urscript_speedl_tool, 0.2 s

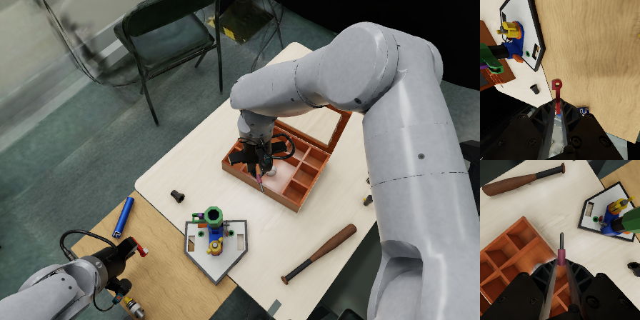R 47 784 376, 5 97 -22, -96 -2 -28, 11. L -262 813 201, 24 79 56, -69 55 -47, 6. Camera 902, 0 88 47, 100 0 0

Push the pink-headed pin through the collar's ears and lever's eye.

speedl(in_tool([-0.014, 0.135, -0.004, -0.02, 0.01, 0.23]), a=5) # right
rq_move(255) # right
speedl(in_tool([0.003, -0.043, 0.006, 0.33, -0.21, -0.16]), a=5) # left
rq_move(255) # left
